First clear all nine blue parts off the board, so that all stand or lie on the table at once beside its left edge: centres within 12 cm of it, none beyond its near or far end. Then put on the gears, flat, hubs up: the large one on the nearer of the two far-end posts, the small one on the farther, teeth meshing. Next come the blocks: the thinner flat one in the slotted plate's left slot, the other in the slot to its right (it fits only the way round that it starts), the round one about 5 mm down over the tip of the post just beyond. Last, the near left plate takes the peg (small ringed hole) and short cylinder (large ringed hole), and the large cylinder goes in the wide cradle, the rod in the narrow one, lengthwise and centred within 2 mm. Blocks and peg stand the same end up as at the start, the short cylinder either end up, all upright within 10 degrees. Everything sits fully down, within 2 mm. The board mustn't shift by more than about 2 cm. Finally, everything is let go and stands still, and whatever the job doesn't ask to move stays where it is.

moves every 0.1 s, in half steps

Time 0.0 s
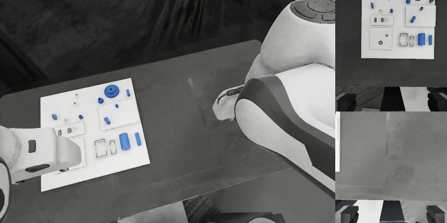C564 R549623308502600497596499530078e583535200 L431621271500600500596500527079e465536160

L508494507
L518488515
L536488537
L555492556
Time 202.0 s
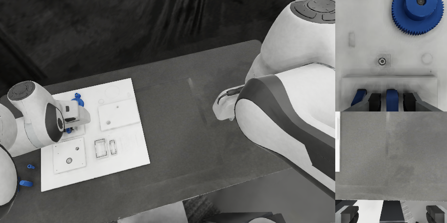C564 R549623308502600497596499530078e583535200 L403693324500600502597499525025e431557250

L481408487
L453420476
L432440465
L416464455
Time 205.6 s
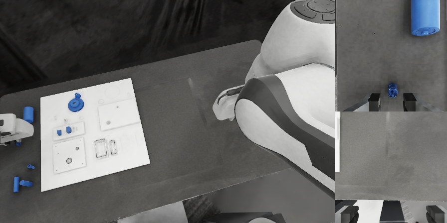C564 R549623308502600497596499530078e583535200 L356692311501600501597499526025e412563244

L499522504
L499522504
L499520502
L499514502
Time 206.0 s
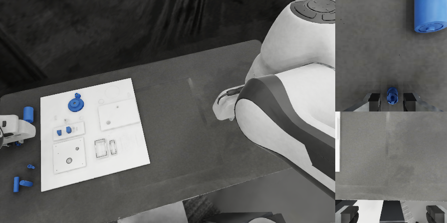C564 R549623308502600497596499530078e583535200 L356695311501600501597498526025e411565245

L501512503
L502512501
L499508502
L499506502
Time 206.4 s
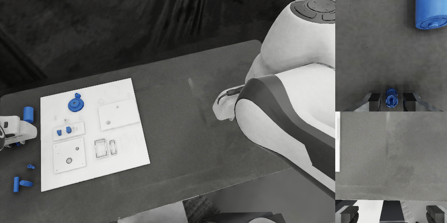C564 R549623308502600497596499530078e583535200 L357696311502600500597498526025e411566245

hold
hold
hold
hold
hold
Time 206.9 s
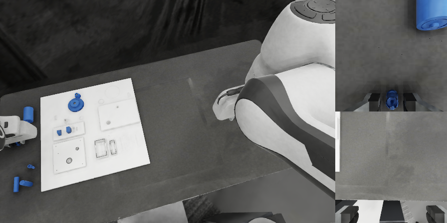C564 R549623308502600497596499530078e583535200 L356697311501600501597498526025e411566246

hold
L501500498500500500495
L501500498500500500495
L501498498500500500491
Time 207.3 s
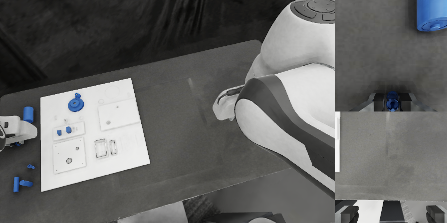C564 R549623308502600497596499530078e583535200 L356697311501600501597499526016e411566246

L503498499500500500492
L503498499500500500495
L503498499500500500495
L501498498500500500495
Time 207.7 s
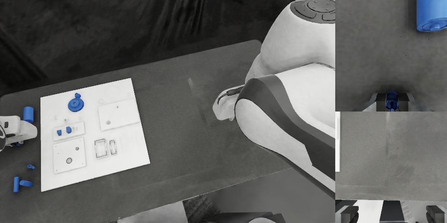C564 R549623308502600497596499530078e583535200 L356697311501600501597499526012e410566246

L501498498500500500495
L503482497500500500506
L506466496
L523442506
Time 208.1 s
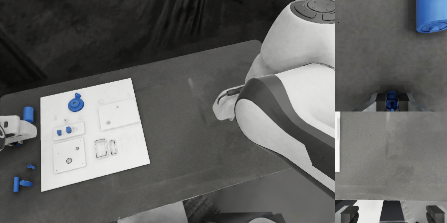C564 R549623308502600497596499530078e583535200 L356696312501600502597499526012e411565245

L542422514
L568424525
L587436529
L595450530492498497500
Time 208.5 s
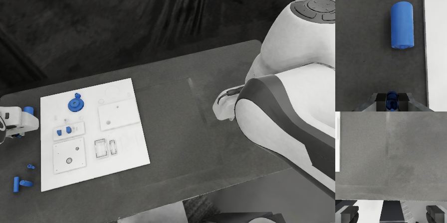C564 R549623308502600497596499530078e583535200 L363687317500600504597499523012e415560244

L600468529492496497500
L598480529492496499500
L594486527492494499500
L592488527492494499500
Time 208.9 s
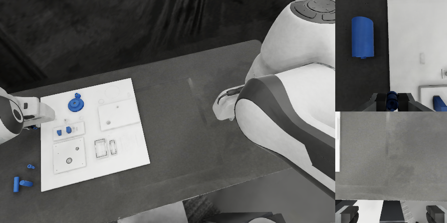C564 R549623308502600497596499530078e583535200 L377685324501600504597498523012e422558246

L590488528494494500500
L584486526494494500500
L577488523493494502500
L568488518493496502500
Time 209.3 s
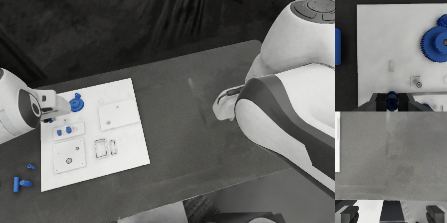C564 R549623308502600497596499530078e583535200 L389685330502600504597497523012e426558249

L556490515493496502500
L544490508493496502500
L530498504493496502500
L522504499493496502500
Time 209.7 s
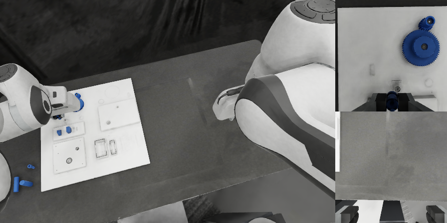C564 R549623308502600497596499530078e583535200 L396685333502600503597497523012e429558250

L516510497493496502500
L514514496493496502500
L511516497492496504500
L509518499494496504500
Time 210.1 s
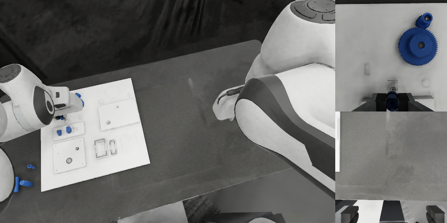C564 R549623308502600497596499530078e583535200 L398687333503600503597497523012e429559251

L504520499494496504500
L502520501494496504500
L497514501496496505500
L497510503496496505500
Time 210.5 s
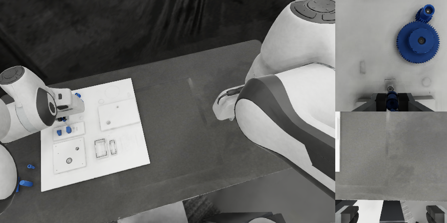C564 R549623308502600497596499530078e583535200 L399689333503600501597497524012e429559252

L496506505498496506500
L496504507498496506500
L496502507498496506500
L496502505498496506500
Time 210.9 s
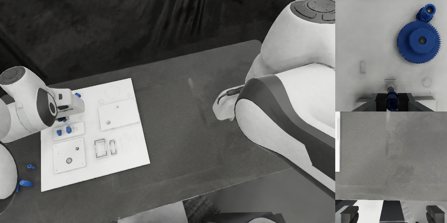C564 R549623308502600497596499530078e583535200 L399689333502600501597497524012e429560252

L496502505
L496502505
L497502503
L497502501
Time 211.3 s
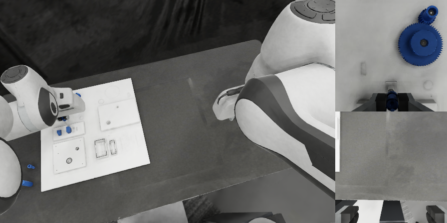C564 R549623308502600497596499530078e583535200 L398689333501600501597499525012e430560252

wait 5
L499502502
L499504504
L499506502
L499508502
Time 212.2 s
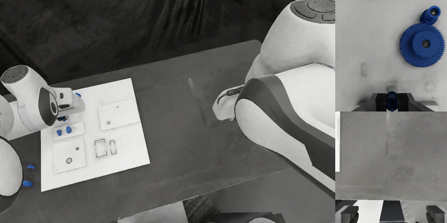C564 R549623308502600497596499530078e583535200 L398690334500600501597499526012e430561253

L499510502
L499510502
L499508502
L499504502
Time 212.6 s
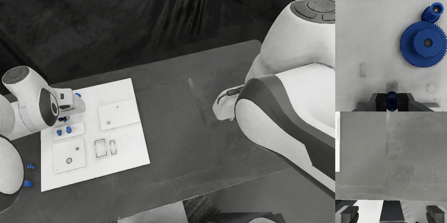C564 R549623308502600497596499530078e583535200 L398691333501600500597499526012e430561253

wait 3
L500504500
L500506500
L500506500
L500504500
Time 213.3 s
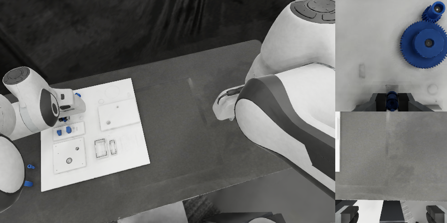C564 R549623308502600497596499530078e583535200 L398692334500600501597499526012e430562254

hold
hold
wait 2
L500500500498500499514
L500500500498500499513
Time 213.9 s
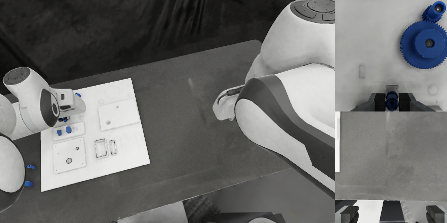C564 R549623308502600497596499530078e583535200 L398692334500600501597499526020e430562254

L500500500498500499510
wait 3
L501482496
L502462494
L497432484
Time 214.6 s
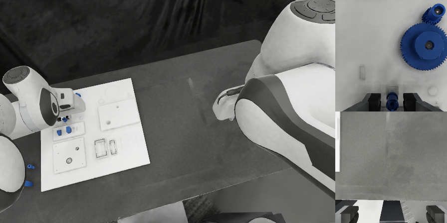C564 R549623308502600497596499530078e583535200 L398691334500600500597499526025e430561253

L492404472
L480414445
L472434415
L465462389
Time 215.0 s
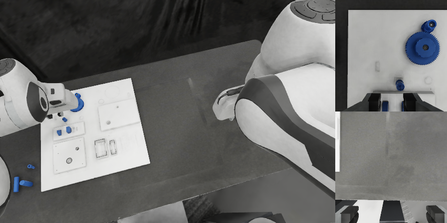C564 R549623308502600497596499530078e583535200 L394681331500600500596500527025e430556248

L476480401
L477488404
L479488406
L474488401504504499500
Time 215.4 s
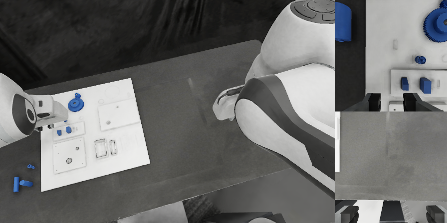C564 R549623308502600497596499530078e583535200 L388681319501600498596500527025e428552243

L482486416506504500500
L479486411506504500500
L478486408506504500500
L474488401506504500500
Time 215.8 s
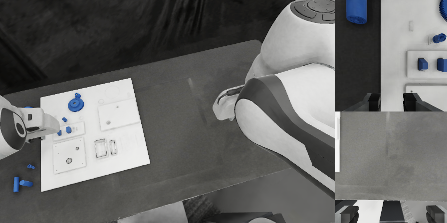C564 R549623308502600497596499530078e583535200 L383681308501600498596500526025e426549239

L483488418506502500500
L485494419
L487500424
L490504429
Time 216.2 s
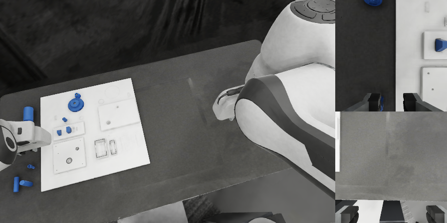C564 R549623308502600497596499530078e583535200 L379682298501600499597500526025e425547235

L493502439
L496506450
L501508460
L503510467
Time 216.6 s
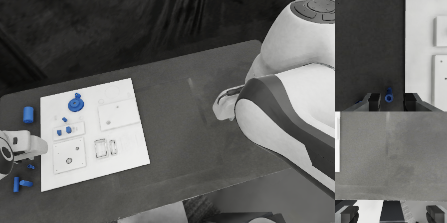C564 R549623308502600497596499530078e583535200 L376685293501600499597500526025e423547234

L504512470
L503514473
L503512478
L504514482
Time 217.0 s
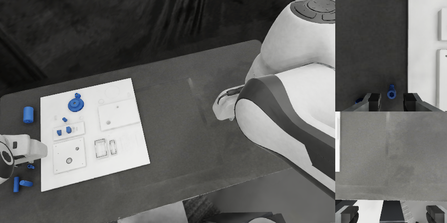C564 R549623308502600497596499530078e583535200 L376686290501600499597499526025e422547234

L505516485
L504518487
L504516487
L504510487
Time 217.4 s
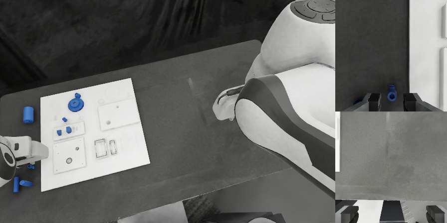C564 R549623308502600497596499530078e583535200 L376688290501600499597499526025e421548234

L504506489
L503502491
L503500491
L503500491
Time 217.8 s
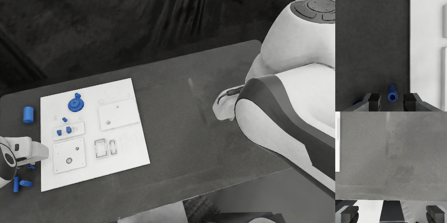C564 R549623308502600497596499530078e583535200 L376689290501600500597499526025e421548235

L505500491
L505500491
L506498496
L505496497
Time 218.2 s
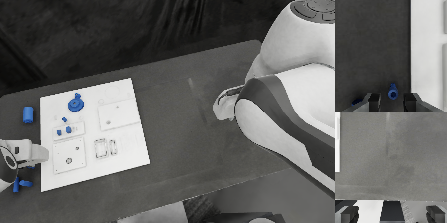C564 R549623308502600497596499530078e583535200 L376689288501600501597499526025e421548235

L504494501
L502494501
L502494501
L500494500
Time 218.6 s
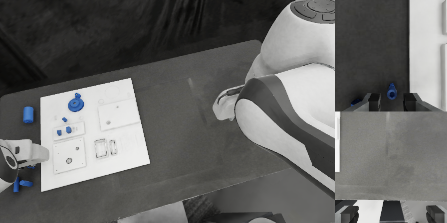C564 R549623308502600497596499530078e583535200 L376689289501600501597499525025e421548234

L501496498
hold
hold
hold
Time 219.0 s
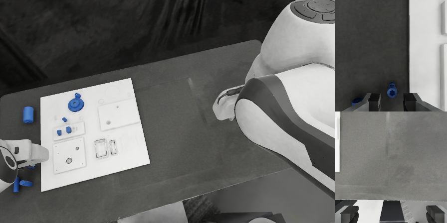C564 R549623308502600497596499530078e583535200 L377689288501600501597499526025e421548234

hold
L499510504
L498516506
L498520506
L496526505
L496532505
L496534507
L496534507
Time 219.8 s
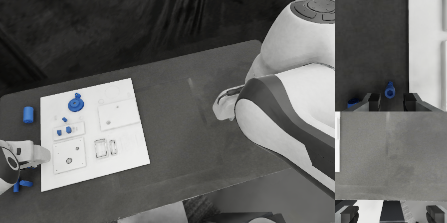C564 R549623308502600497596499530078e583535200 L377691288501600501597499525025e421549235

L494532506
L493526508
L492522510
L492518512
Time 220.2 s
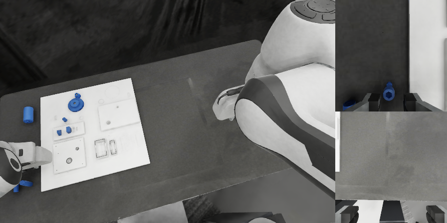C564 R549623308502600497596499530078e583535200 L378692287501600500597499525025e420550236

L490516511
L490514511
L490514511
L492514510
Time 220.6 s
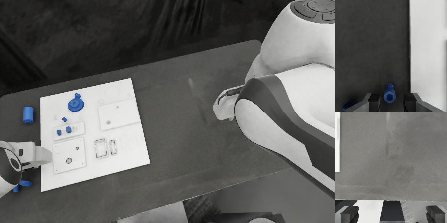C564 R549623308502600497596499530078e583535200 L377693288501600501597499525025e420550236

L493512508
L496508507
L497504503
hold
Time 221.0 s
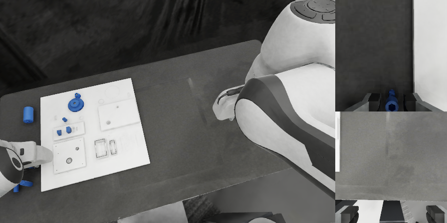C564 R549623308502600497596499530078e583535200 L376695289501600501597499526025e419552237

hold
L503496499
L503496499
L503496499
L503496499
L503496499
L503496499
L503496499
L501496498500500500495
L501496498500500500495
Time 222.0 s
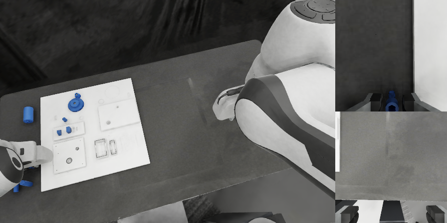C564 R549623308502600497596499530078e583535200 L376695289501600501597499525019e419552237

L501496498500500500490
L501496498500500500492
L501498496500500500495
L503498497500500500494
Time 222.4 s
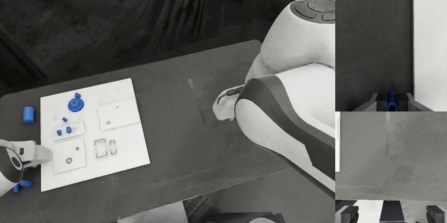C564 R549623308502600497596499530078e583535200 L376694289501600501597499525012e419552237

L503500497498500499495
L503500497498500499495
L506482496498500499505
L508464494
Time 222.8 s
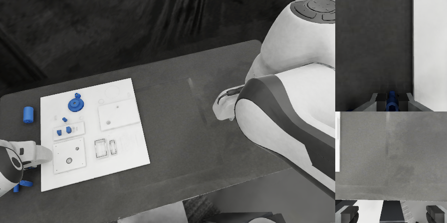C564 R549623308502600497596499530078e583535200 L376694289501600501597499525012e419551237

L532446506
L557432519
L580442531
L595458538
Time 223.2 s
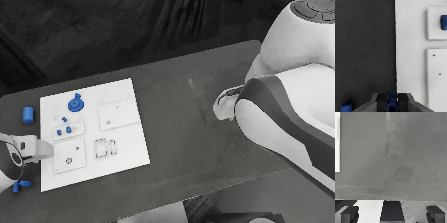C564 R549623308502600497596499530078e583535200 L383686292500600502597499524012e425546234

L601474538
L572488524
L567496520
L566500522
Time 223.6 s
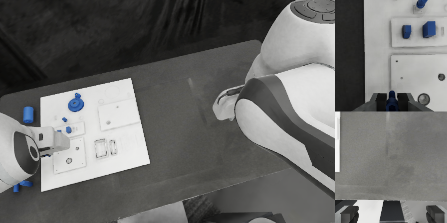C564 R549623308502600497596499530078e583535200 L395684298501600502597499524012e431544235

L577500528
L583500534
L578500532
L565500526
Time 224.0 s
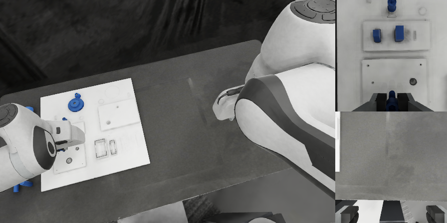C564 R549623308502600497596499530078e583535200 L407684303502600502597498524012e435544236

L547500518
L532508513
L522514510
L516520508
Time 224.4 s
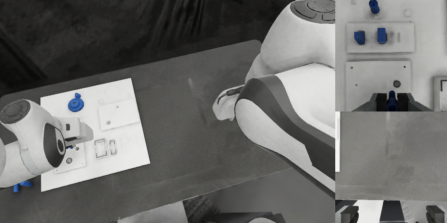C564 R549623308502600497596499530078e583535200 L412684305502600502597498525012e437544237

L515524507
L512526508
L508528509
L503532509
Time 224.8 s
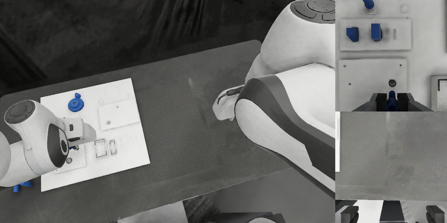C564 R549623308502600497596499530078e583535200 L414686304502600501597498525012e437545238

L501534511
L498530512
L498524512
L499518515
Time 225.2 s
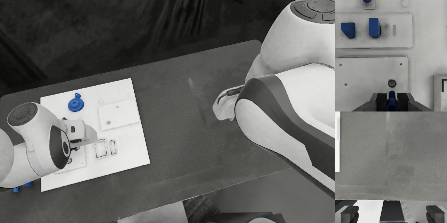C564 R549623308502600497596499530078e583535200 L415688304502600500597498525012e437546240

L499514516
L499514516
L497514516
L497514514
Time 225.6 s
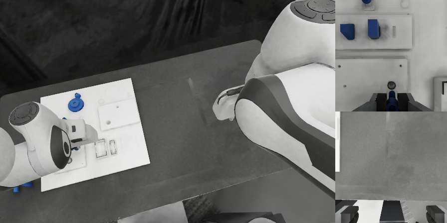C564 R549623308502600497596499530078e583535200 L415688304502600501597498525012e437546240

L496512511
L497508508
L497504503
hold
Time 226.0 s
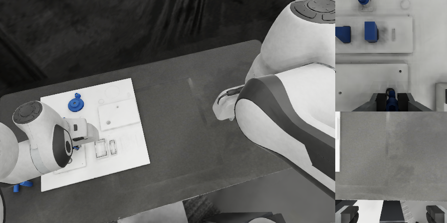C564 R549623308502600497596499530078e583535200 L415690306501600501597499526012e436548242

L497496497
L497496497
L499496497
L501496498
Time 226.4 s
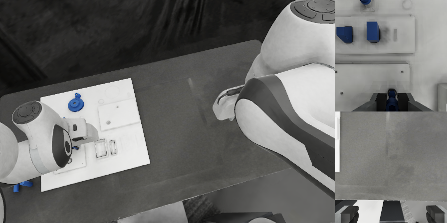C564 R549623308502600497596499530078e583535200 L414690306501600501597499526012e436548242

L501496498
L501496498
L501496498
L501496498
L501498496502500501500
L501500496
L501502496
L502506494
L503508492
L503510492
L503510492
L502510494
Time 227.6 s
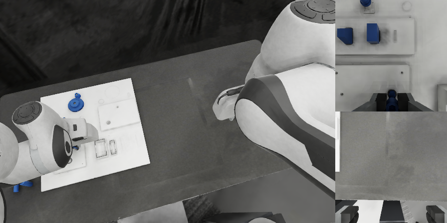C564 R549623308502600497596499530078e583535200 L414690306501600501597499526012e436548242

L502510494
L502510494
L502508494
L501508496
L501504498
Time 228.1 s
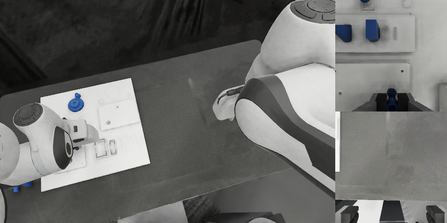C564 R549623308502600497596499530078e583535200 L414691305500600501597499526012e436548243

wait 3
L500504500
L500506500
L500508500
L500510500
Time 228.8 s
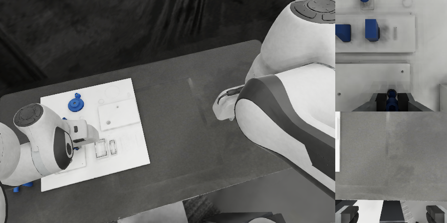C564 R549623308502600497596499530078e583535200 L414691306500600502597499526012e436548243

L500512500
L501514498
L501512498
L501510498
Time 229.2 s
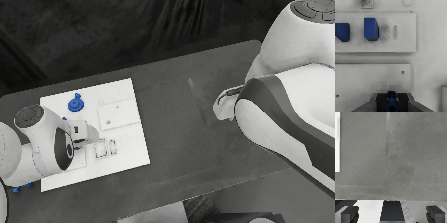C564 R549623308502600497596499530078e583535200 L414692306500600502597499526012e436549244

L501508498
L501506498
L501506498
L501504498
